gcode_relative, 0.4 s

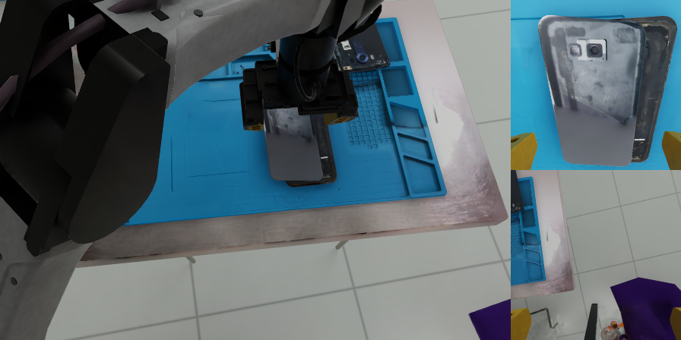R 277 -354 320, 47 1 -88, 1 -100 -1, 94. L 343 16 56, -1 0 -100, 13 -99 0, 84. Camera 42 61 570, 40 1 -92, 3 -100 1

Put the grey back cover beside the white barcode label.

T2 G91 G1 X-2.7 Y3.1 Z-13.9 A0.0 B0.0 C0.0 S84.6
